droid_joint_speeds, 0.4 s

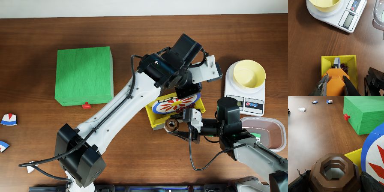R joints 12 78 19 18 -62 -37, 220 -47 117, 16 94 -31, 99 -17 -1, 47. L joints -43 109 105 -54 17 31, 321 -112 231, 17 -56 -81, -97 -23 -5, 18. Camera 28 40 906, 35 1 -94, -1 -100 -1

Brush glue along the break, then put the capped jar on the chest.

[0.00, 0.00, 0.00, 0.00, 0.00, 0.00, 0.62, -0.02, 0.06, 0.10, 0.00, 0.01, 0.00, 0.95]
